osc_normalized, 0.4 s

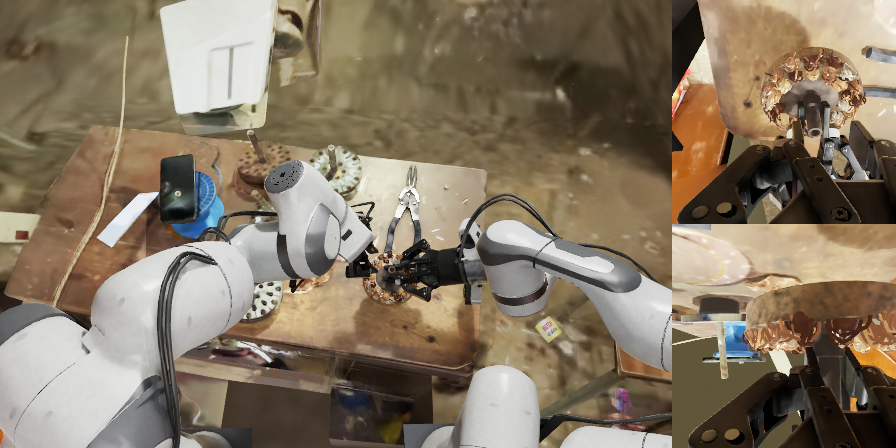R 368 -144 128, 7 89 -45, -100 9 2, 23. L 374 -101 195, -4 -43 -90, 100 -10 0, 41. Camera -34 -38 1170, 45 1 -89, -2 -100 -2

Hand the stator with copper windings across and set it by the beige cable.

[0.004, 0.009, -0.004, -0.007, -0.014, 0.004, 1.00, 0.001, -0.014, 0.001, -0.004, 0.000, 0.004, 0.08]
